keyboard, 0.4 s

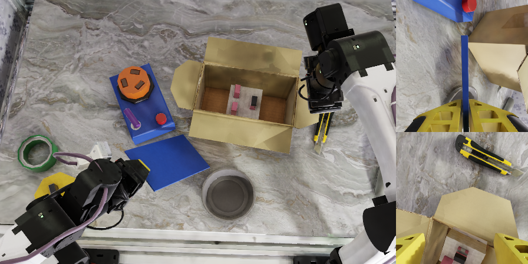R 237 712 363, 12 95 28, 9 27 -96, 60. L -138 778 200, 45 68 57, 53 -72 44, 3. Camera 935, -2 94 35, 100 2 0

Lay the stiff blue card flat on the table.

L> f11 k1 j1 x3
